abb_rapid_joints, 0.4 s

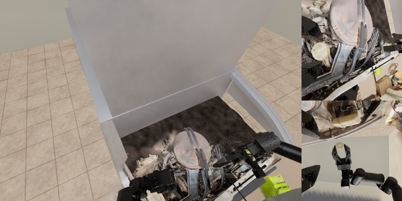R joints 1 -47 25 -99 75 -54 -30, 284 -45 915, 15 99 0, 0 0 100, 60. L joints -6 70 -24 -111 15 1 -66, 331 204 890, -8 -67 -74, -96 24 -11, 41. Camera 243 372 1758, 56 -27 -78, -44 -90 0
T_ROB_R: MoveAbsJ [0.9,-47.3,24.6,-98.6,74.8,-53.9,-29.8], vmax, fine, tool0;
T_ROB_R: g_MoveTo 59.9;
T_ROB_L: MoveAbsJ [-6.2,70.5,-23.6,-111.4,15.3,0.6,-66.4], vmax, fine, tool0;
T_ROB_L: g_MoveTo 41.0;

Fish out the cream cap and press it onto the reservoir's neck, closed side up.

T_ROB_R: MoveAbsJ [1.0,-47.3,24.6,-98.5,74.9,-53.9,-29.8], vmax, fine, tool0;
T_ROB_R: g_MoveTo 60.3;
T_ROB_L: MoveAbsJ [-13.1,72.9,-28.9,-120.3,-6.1,13.1,-72.4], vmax, fine, tool0;
T_ROB_L: g_MoveTo 25.3;
